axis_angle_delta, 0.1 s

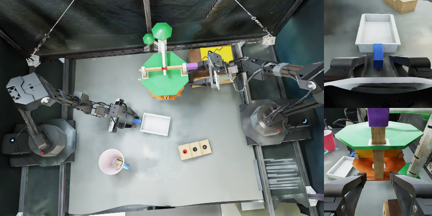R 195 -154 149, 2 93 -37, 100 -3 -2, 41. L 63 102 15, -25 -85 -46, -96 27 2, 38. Camera -184 -12 1019, 28 -1 -96, -9 -100 -1

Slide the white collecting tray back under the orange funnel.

right position: 0.2 0.4 1.0; rotation: 0.93 -0.38 -0.01 1.6; gripper: 4.2
left rotation: 0.15 0.45 0.88 0.1; gripper: 3.8
